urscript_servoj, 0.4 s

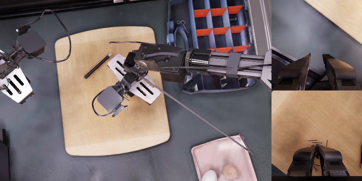R joints -22 34 -7 17 55 -70, 147 29 31, -18 25 -95, 77 63 2, 0. L joints 45 -14 38 2 64 7, 194 293 123, 0 0 -100, -82 -57 0, 21. Camera 14 24 888, 15 -2 -99, -14 -99 0
servoj([-0.3841, 0.5917, -0.1215, 0.3032, 0.9535, -1.2154]) # right
rq_move(254) # right
servoj([0.7880, -0.2465, 0.6690, 0.0371, 1.1161, 0.1242]) # left
rq_move(157) # left

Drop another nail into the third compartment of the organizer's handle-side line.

servoj([-0.3812, 0.5424, -0.1226, 0.2840, 1.0078, -1.1726]) # right
rq_move(255) # right
rq_move(151) # left
